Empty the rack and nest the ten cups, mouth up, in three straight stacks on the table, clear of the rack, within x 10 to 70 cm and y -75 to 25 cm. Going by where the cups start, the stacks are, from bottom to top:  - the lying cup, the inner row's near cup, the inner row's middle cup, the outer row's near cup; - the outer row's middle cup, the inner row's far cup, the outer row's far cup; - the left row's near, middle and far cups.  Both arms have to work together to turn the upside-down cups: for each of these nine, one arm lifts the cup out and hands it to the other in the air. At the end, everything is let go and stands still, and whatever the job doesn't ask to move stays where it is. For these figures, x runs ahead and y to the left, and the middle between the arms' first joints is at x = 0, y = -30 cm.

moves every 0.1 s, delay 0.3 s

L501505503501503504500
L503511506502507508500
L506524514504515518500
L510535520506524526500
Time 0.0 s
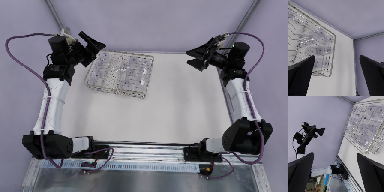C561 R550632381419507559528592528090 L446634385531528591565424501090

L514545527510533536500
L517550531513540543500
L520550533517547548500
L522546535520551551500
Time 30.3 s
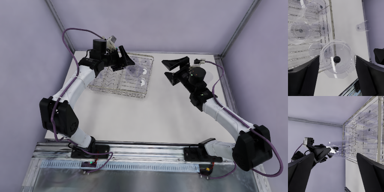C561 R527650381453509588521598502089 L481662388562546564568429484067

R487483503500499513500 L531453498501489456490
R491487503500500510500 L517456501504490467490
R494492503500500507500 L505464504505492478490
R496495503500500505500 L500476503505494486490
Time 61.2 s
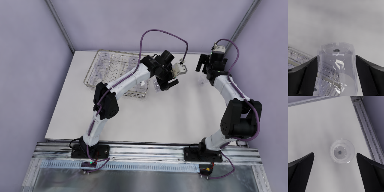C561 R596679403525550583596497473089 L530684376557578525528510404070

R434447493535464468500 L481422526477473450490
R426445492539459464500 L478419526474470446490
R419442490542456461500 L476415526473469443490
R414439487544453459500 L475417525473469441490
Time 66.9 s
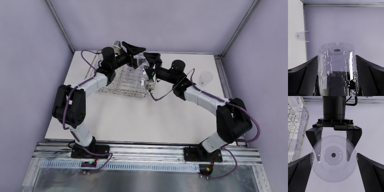C561 R496647382409502542499400501089 L501650396577502563500400503070

R500500499500500500486
R500500499500500500486 L500500500500500501514
R500500499500500500486 L500500500500500501513
L500500500500500501512
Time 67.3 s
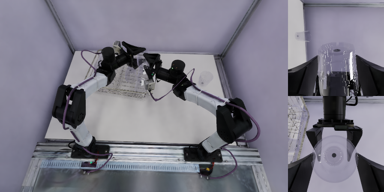C561 R496648382409502542499400502083 L501650396577502563500400503070

hold
R501497500
R501497500
R501497500
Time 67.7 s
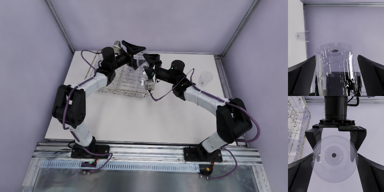C561 R496648381409503542498400503083 L501650396577502563500400503082

R501497499 L498498498
R501497499 L497498496
R502497496 L487498488
R503497494 L478499479
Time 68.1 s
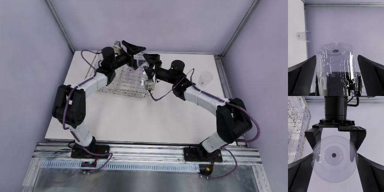C561 R496648381409503542498400503083 L501650396577503563501400503082

R510500493498504504490 L470506475501501504500
R518504494494508507490 L468512475503502509500
R532508499488516514490 L476522488508504521500
R541508504483521520490 L485536499510506532500
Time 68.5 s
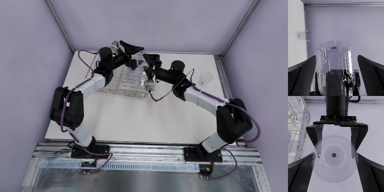C561 R496648380409502541499400502083 L497649394577503564501400503082

R555503510480529528490 L491554510513507545500
R565498515477534534490 L492560518516509553500
R578497521475540540490 L488572524517509561500
R590498526472544544490 L485584526517507566500
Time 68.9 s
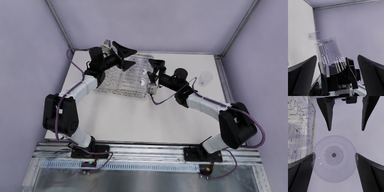C561 R503655379415501553508402515083 L488650391577508564518402491082

R603503533469548546490 L482588525517506567500
R611509535467550548490 L482586522517507568500
R614518535465549547490 L482576520516507562500
R614526534464547547490 L481566521515505557500
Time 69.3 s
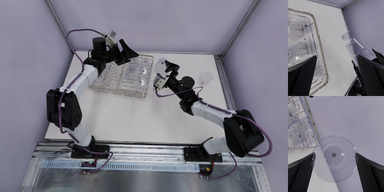C561 R523657384440495580546416529083 L484660400570531564562428467082

R609527532466544545490 L481552517512503544500
R603528529468541543490 L484539514509502534500
R590535524469535538490 L488527510505500521500
R579542519470530535490 L492520507502499513500
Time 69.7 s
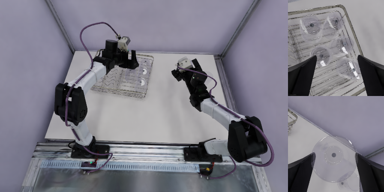C561 R559660395485506599587453516083 L481677405552552568585477452082

R560539511475523528490 L497519504499499507500
R545531507480518523490 L500518502498499505500
R523520502487510516490 L502518502497499503500
R509510501492504510490 L503518501497499503500
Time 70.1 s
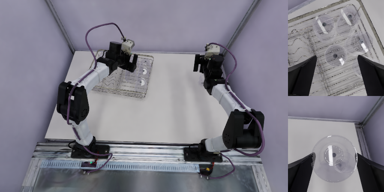C561 R590666404517530594598487487083 L477681408542555572587499450082

R502504500496501506490 L503516501497499502500
R501500501498500504490 L502510500
R502497503 L500502500
R503495504
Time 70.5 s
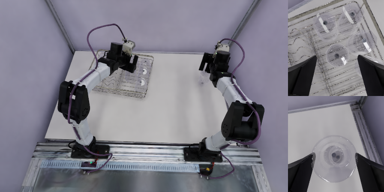C561 R599673404522545587597499476083 L477684408540557571587501450082

R503495504
R503498503
R502502501
R500503500
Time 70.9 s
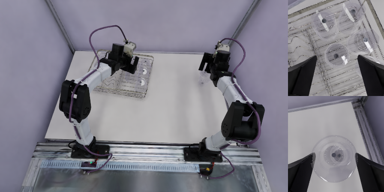C561 R599673404521546586597501476083 L477686408539559571587502450082

hold
hold
hold
hold
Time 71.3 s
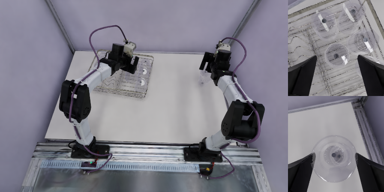C561 R599673405521547586597502476083 L477686408539559571587502451082

R504499500 L500503501499500500500
R508500501 L501508502
R514504502 L501518503496500501500
R519508503 L501528504494500501500
R515511503501500499490 L501537504492500502500
R509512504 L501539504491500502500
R502509503502499497490 L501531503493500502500
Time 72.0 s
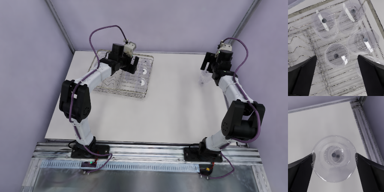C561 R602674405521547586597503475083 L477687408539559571587502450082

R499510501501498497490 L501522503495500501500
R499511499499498498490 L501512503
R499511499499498498490 L501505503
R499510499499498498490 L501503503
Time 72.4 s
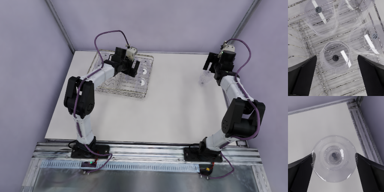C561 R606675406522546586596504473083 L477698408537566566587500450082

R499509498499499498490 L501502503
R499508498 L500503502
R499506499 L500503502
R500502500 L500503502
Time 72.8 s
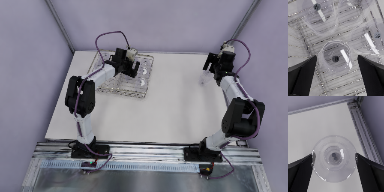C561 R605676406522546586596504474083 L477699409537567565587500450082

L501503501
L501502500
hold
hold
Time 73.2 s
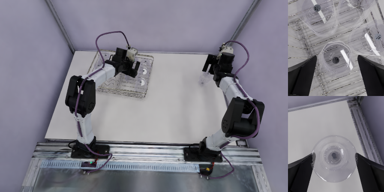C561 R605678405522546586597502474083 L478699409537567565587500450082

hold
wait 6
R500506500498500500490 L500499500500500500468
R500511500 L500499500500500500468
R500522501495500500490 L500499500500500500476
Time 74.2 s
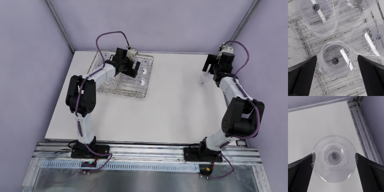C561 R605678405522546586597502474083 L478700409537567564587499450082

R500531502492500501490 L500499500500500500483
R501534503491500501490 L500496500500500500483
R501533503492500501490 L500493500500500500483
R501521502495500501490 L500479501
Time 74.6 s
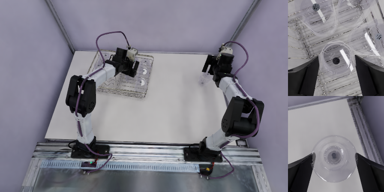C561 R606681405522548585597502474083 L478700409537567564587499450068

R500511501497500500490 L500465501
R500504501499500500514 L501446502
R499504500498500500508 L500435501
R500504500498500500507 L499433498
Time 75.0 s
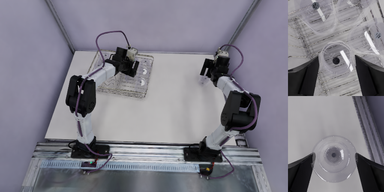C561 R606690406521555581597501474083 L478698409537569563587499450068

R500505500 L498436495
R500499498 L498448491498500499490
R499494496 L498459489497500498490
R498479490 L500473487493497490490
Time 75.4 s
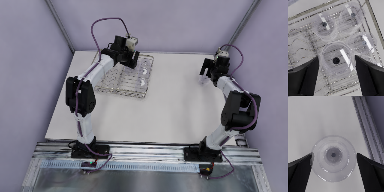C561 R606690406522554581596501474089 L479679411538566565587500450068

R497465484 L503481486490495482490
R492452481500499503500 L506483483487492468490
R486443480502499505500 L508475482486489457490
R470450479503498514500 L513467477487486446490
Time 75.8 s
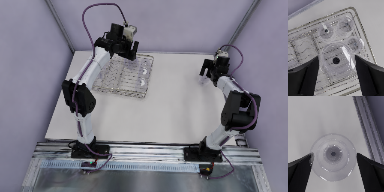C561 R606691405521557580596501474089 L479664409541564566587495451068

R454464478501496523500 L521456472489484438490
R432474475500494535500 L531448470492483433490
R417474473500493543500 L536443471494483430490
R404467470502492551500 L539445475496483432490
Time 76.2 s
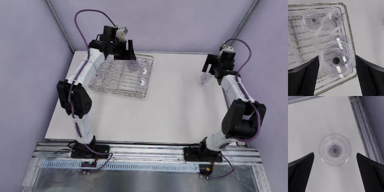C561 R603676401520554582596505474089 L480666403553561559585457469068

R395463466503492557500 L539448476496483434490
R390464462502491561500 L538450480499485443490
R389466463501491564500 L534449482501487450490
R392462467501491563500 L518450491505488463490
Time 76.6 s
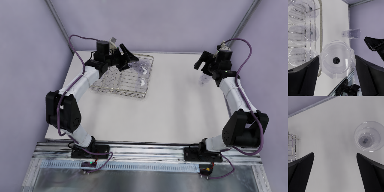C561 R581668396495552585590539481089 L488663392567537564551414497068

R398457471502492562500 L505454497508489473490
R410454475504493557500 L496460500509491483490
R420452479505495554500 L494467500509494489490
R440454485505497545500 L495474498508496493490
